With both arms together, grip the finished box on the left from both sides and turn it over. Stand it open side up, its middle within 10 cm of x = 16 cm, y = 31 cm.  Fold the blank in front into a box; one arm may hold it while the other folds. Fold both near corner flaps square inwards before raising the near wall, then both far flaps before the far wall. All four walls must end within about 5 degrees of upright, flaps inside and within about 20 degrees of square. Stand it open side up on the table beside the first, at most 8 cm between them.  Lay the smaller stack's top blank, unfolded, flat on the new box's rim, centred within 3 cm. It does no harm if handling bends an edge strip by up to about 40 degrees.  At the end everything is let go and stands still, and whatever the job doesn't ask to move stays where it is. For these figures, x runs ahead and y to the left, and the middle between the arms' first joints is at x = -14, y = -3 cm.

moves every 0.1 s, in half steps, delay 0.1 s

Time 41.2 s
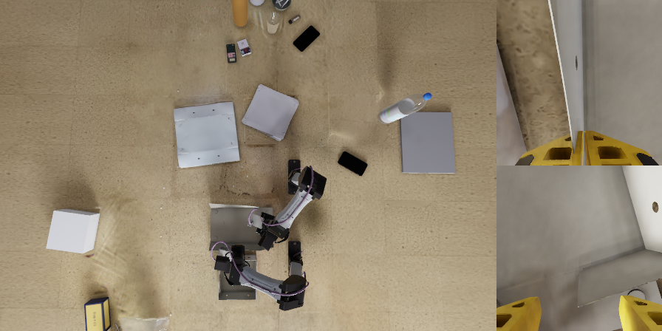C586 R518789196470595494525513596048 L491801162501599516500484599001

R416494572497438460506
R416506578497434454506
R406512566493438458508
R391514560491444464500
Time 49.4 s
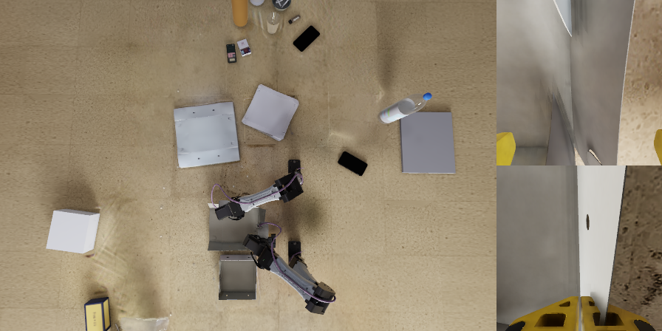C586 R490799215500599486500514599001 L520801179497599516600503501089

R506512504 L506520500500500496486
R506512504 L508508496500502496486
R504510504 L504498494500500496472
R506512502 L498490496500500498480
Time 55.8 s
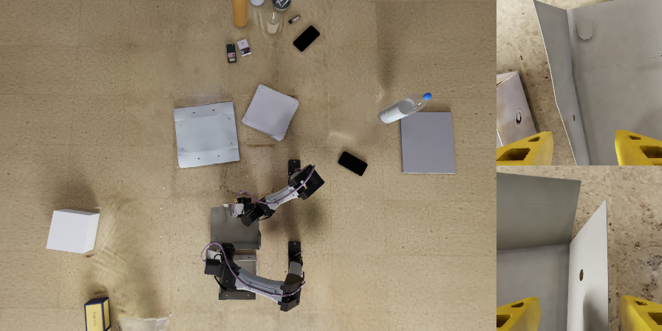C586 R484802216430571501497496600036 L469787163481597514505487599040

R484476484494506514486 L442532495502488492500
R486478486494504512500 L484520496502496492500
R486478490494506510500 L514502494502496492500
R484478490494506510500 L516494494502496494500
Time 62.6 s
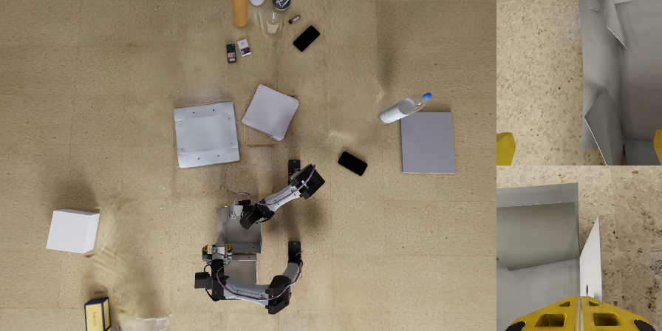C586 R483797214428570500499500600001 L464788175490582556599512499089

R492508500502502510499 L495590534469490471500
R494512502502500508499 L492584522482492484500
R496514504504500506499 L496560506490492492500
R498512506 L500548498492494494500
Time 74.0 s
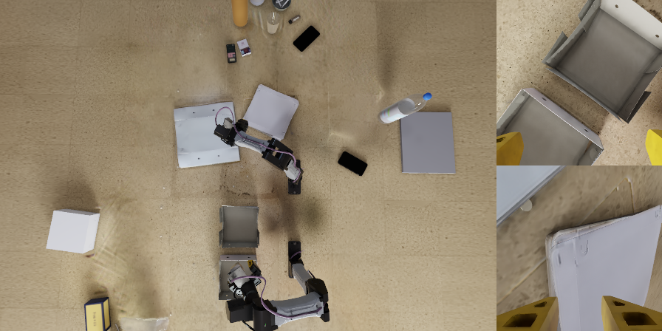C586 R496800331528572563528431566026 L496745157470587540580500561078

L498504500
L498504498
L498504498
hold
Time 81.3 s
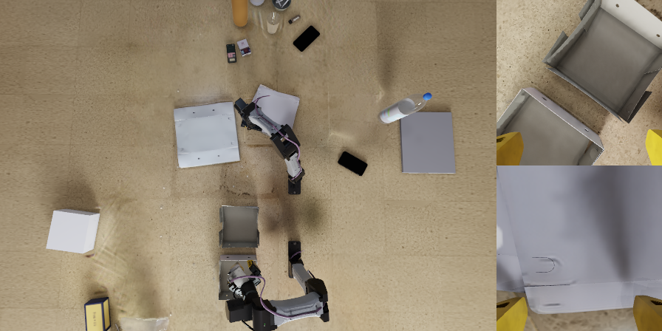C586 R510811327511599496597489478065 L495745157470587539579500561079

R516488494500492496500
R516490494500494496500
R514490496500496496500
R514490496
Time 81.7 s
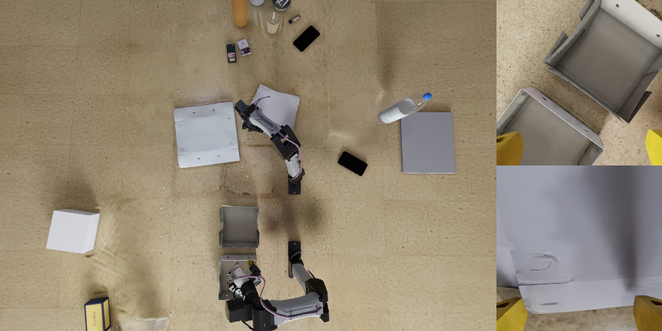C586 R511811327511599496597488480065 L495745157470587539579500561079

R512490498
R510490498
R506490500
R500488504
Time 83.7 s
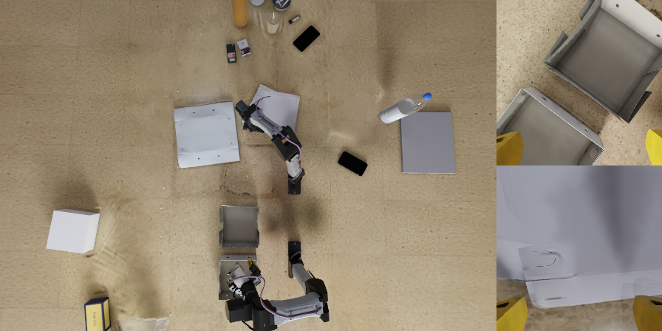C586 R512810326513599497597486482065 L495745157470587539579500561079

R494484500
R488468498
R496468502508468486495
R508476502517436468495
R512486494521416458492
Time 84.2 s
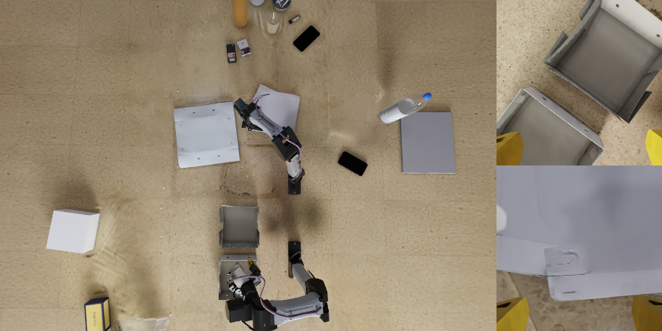C586 R510806328515599503599485491061 L495745157470587539579500561079

R510488494523410457494
R512490496525412457491
R508490502527414459494
R504492506527414461491
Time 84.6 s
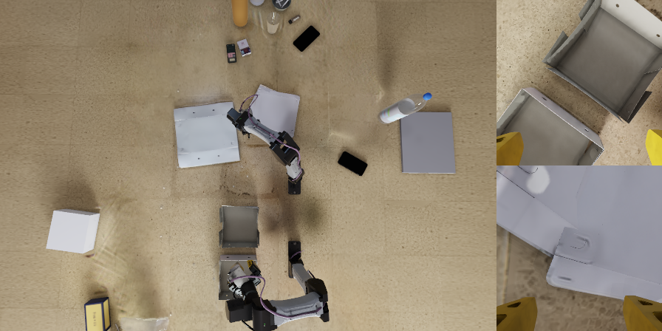C586 R509804326527593524589466531050 L495745157470587539579500561079

R498490508529414461494
R494488510529414463491
R490486510531414463494
R488486510531414463491
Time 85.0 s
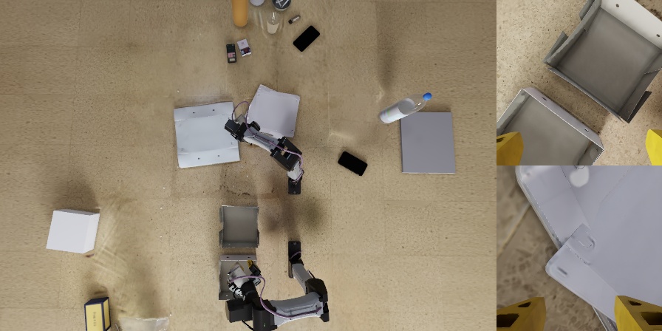C586 R509803325527585546561448560039 L495745157470587539579500561079

R484486510531414463494
R494492498527422467492
R506498488521432468494
R506500492516454478500
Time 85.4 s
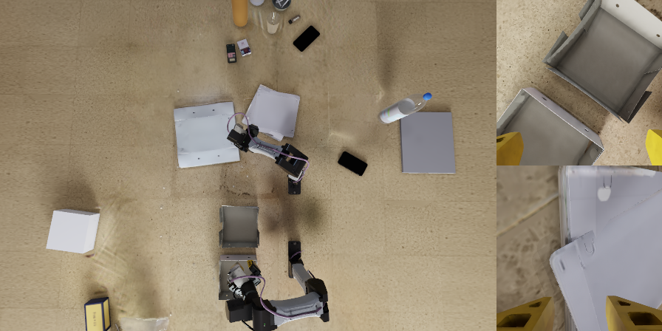C586 R510803322518575563523434572029 L495745157470587539579500561079

R496498502512474488500
R490498508508488494500
R494500504506494496500
R498502502504496496500
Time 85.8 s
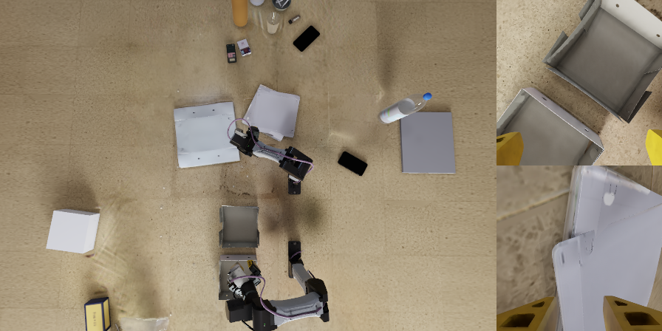C586 R510802322514573567513431571028 L495745157470587539579500561079

R500504500
R500506500
R504506498
R504506498
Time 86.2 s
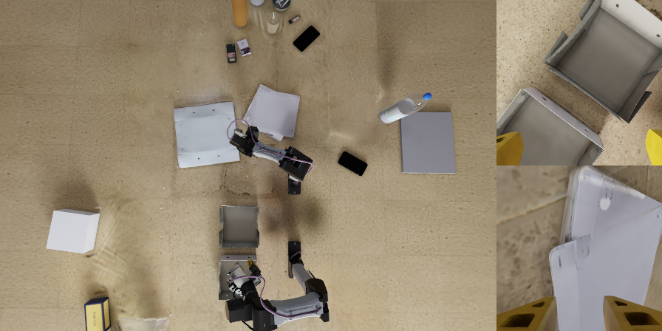C586 R509802323514571569512430570028 L495745157470587539579500561079

R504506498
R504506498
R502506498
R502504498
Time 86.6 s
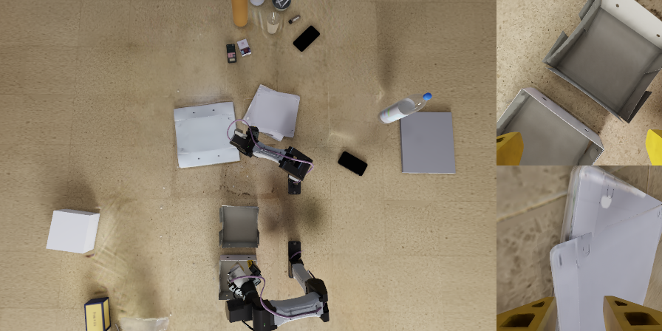C586 R510802322514571569511430570028 L495745157470587539579500561079

hold
hold
R498522506502500500500
R496540512
R498548518504500500500
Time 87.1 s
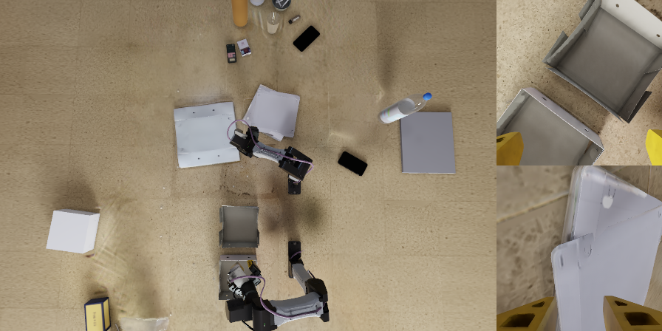C586 R509805323514571569511429570028 L495745157470587539579500561079

R499542524506500500500
R497522530506500502500
R499508536506502504500
R501502538504502504500
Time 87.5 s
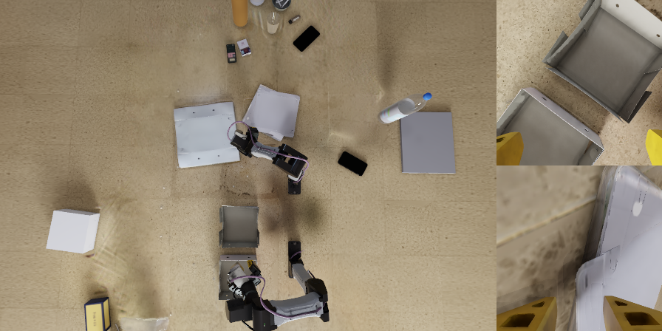C586 R509810325514570570510429569028 L495745157470587539579500561079

R503500538
R501498528504500500500
R500494520
R498488514508500500500
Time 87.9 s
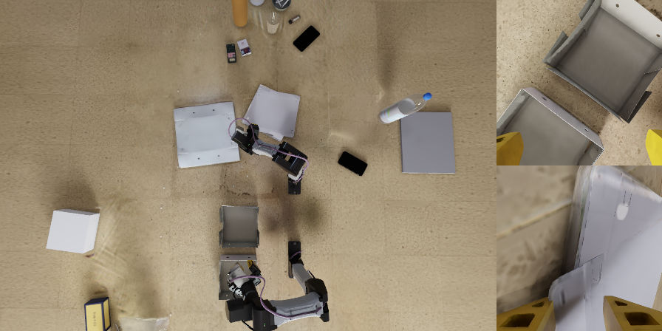C586 R510810329514569571511427568028 L495745157470587539579500561079

R500482514510502498500
R500476516516506498494
R504472520518508496494
R501470524522512498485
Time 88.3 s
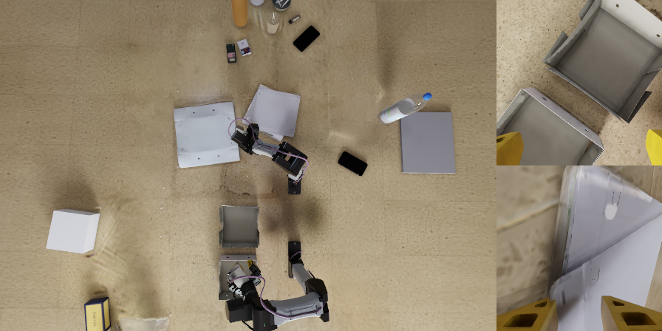C586 R511808330517565574510424564023 L495745157470587539579500561079

R499466526524514499488
R495462526522514500483
R493458526520514500489
R495460524516512502500
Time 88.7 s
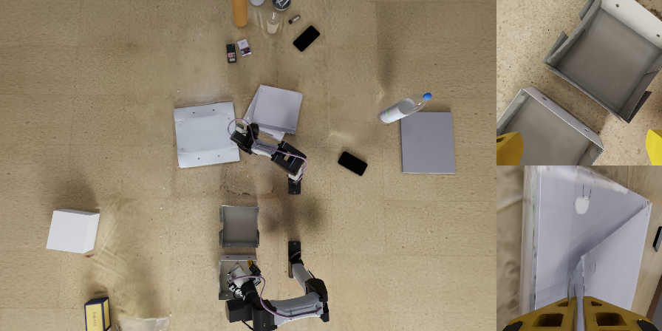C586 R511804333522557579512418556002 L495745157470587539579500561079

R500466518508508500500
R502478510504506498500
R502484508
R502488508
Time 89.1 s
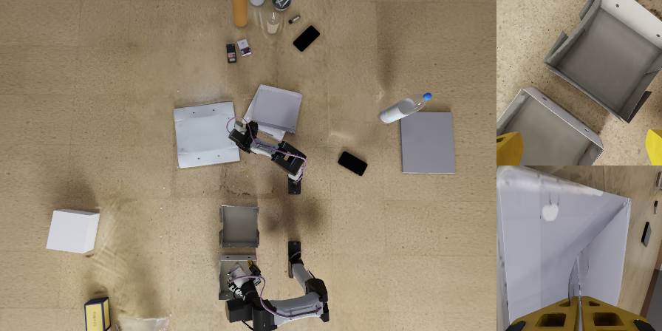C586 R511801334523554581512416553001 L495745157470587539579500561079

R502490508
R502490506
R502490506
R500492506
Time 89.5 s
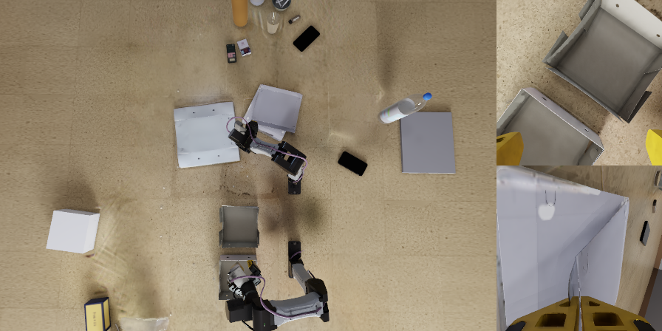C586 R511801335524554581512416553001 L495745157470587539579500561079

R500494504
hold
hold
hold
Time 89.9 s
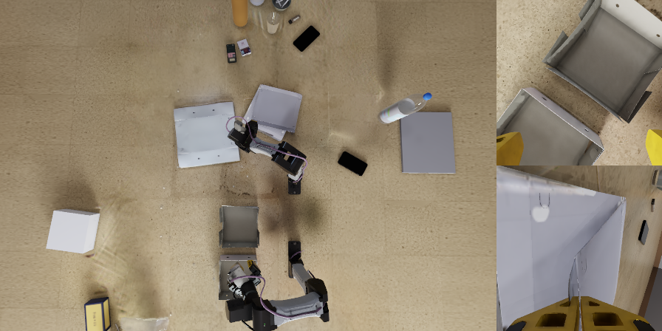C586 R511800335524554581513416552001 L495745157470587539579500561079

hold
R498492490
R496484480
R497472466
R495462454
R491434442492500506500
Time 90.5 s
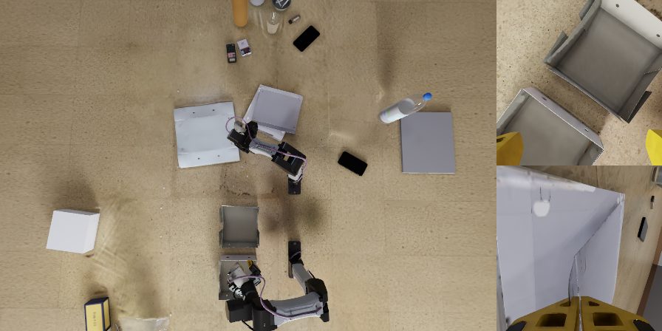C586 R510798332526554580512416552001 L495745157470587539579500561079

R493410434486500508500
R499388446474496511500
R509386454462488511500
R521392476448482507500
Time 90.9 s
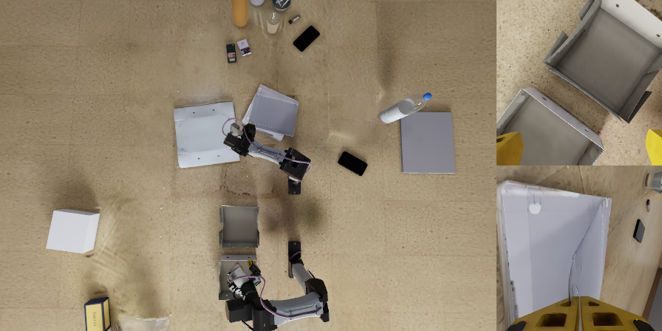C586 R506781325519560578518420558000 L495745157470587539579500561079

R524400491438476505500
R524412501434472501500
R518424496432468500500
R510440484432464498500
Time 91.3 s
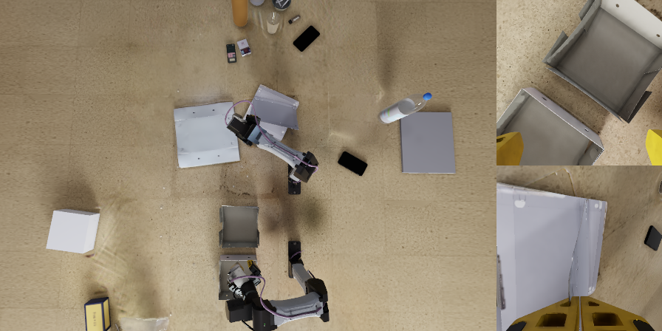C586 R509760330510577562520437575000 L495745157470587539579500561079

R506458478432462494500
R505482466436460491500
R505492456444460491500
R505506454458468493500
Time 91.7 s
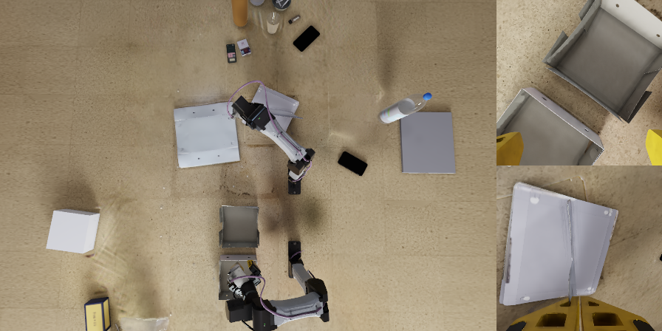C586 R510751332503590543510457590000 L495745157470587539579500561079

R503512458470478495500
R501516468478486498500
R496512480486490500500
R494510486490492502500
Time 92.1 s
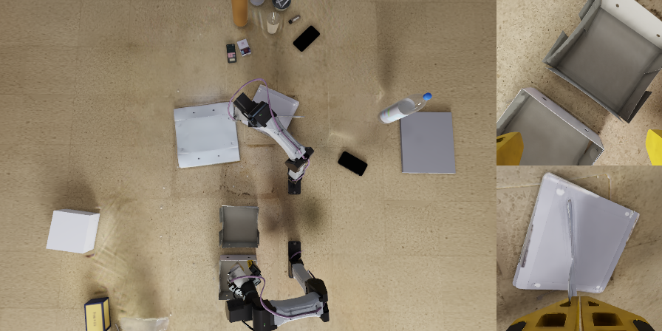C586 R511751329503594535503465594000 L495745157470587539579500561079

R492510490492492502500
R494508492492494502500
R494508494494496502500
R494506496
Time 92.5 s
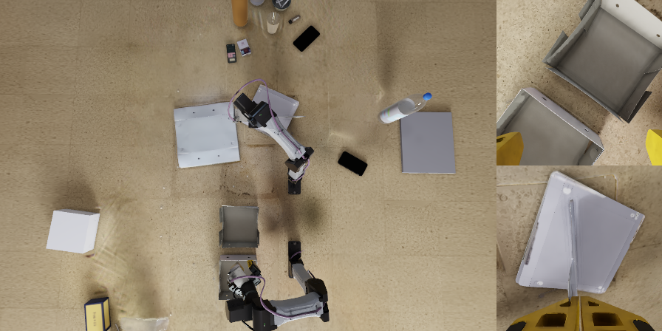C586 R511751327503595533500467595000 L495745157470587539579500561079

R496504500
R496504502
R496504502
R496504502
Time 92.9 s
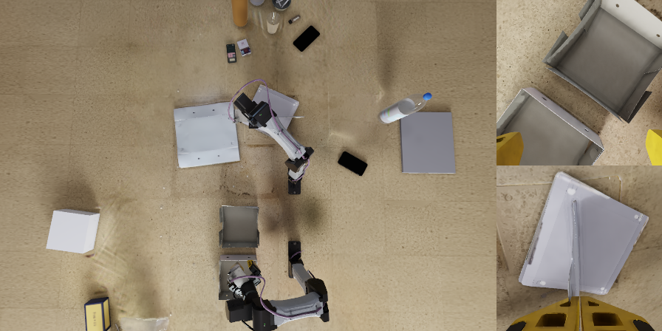C586 R511752327502595531500469595000 L495745157470587539579500561079

R496502502
R496502502
R496502504
hold
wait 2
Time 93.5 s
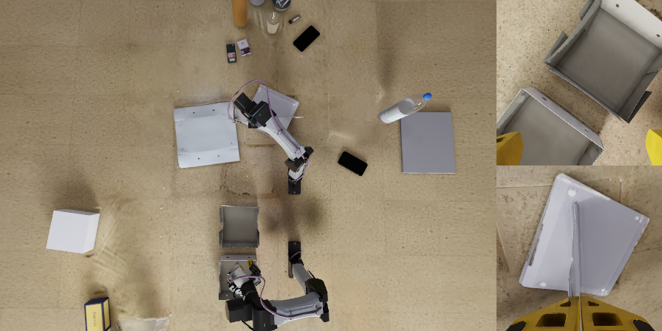C586 R510752327502595531500469595000 L495745157470587539579500561079

hold
R500506510500500500514
R502512520500500500513
R524524521498500500509
R550530515
R568526508498498498500
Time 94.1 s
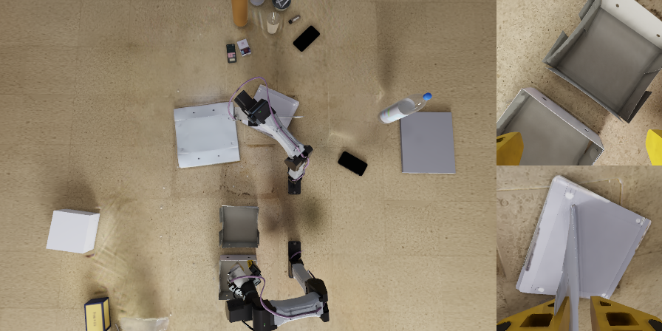C586 R513759331503596527501473596012 L495745157470587539579500561079

R572504504502498504500
R568480502508496506500
R566474497508494506500
R564474493508494504500
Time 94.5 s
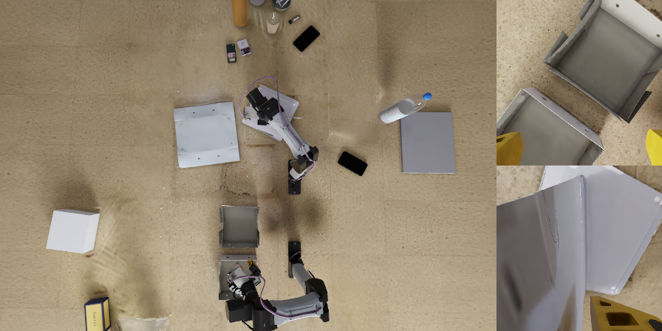C586 R524762332503597525503475597012 L495745157470587539579500561079

R566476491506494502500
R568476490506494500500
R568476490506494500500
R548478487504494500500
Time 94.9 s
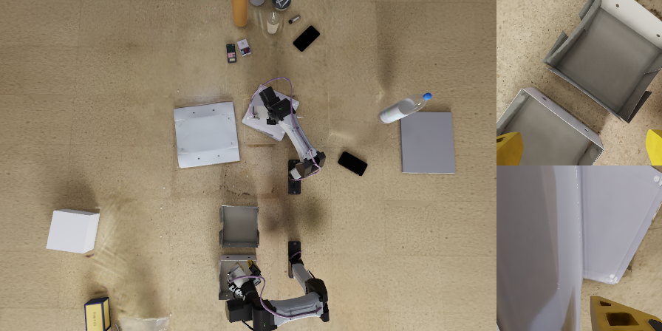C586 R534762333502597526503474597012 L495745157470587539579500561079

R526480487504494500500
R510482486504494500487
R506484486504494498487
R506482484
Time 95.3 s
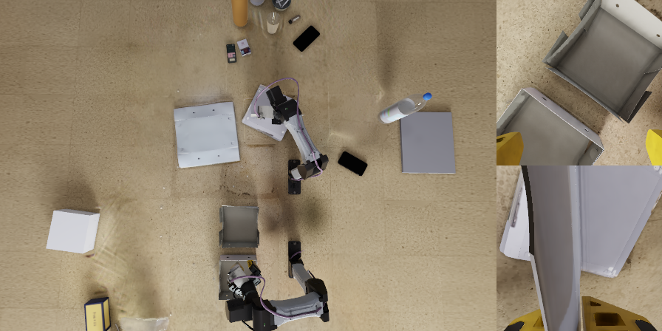C586 R537762333501597526502474597001 L495745157470587539579500561079

R506480484
R508482486
R506488488
R504496492
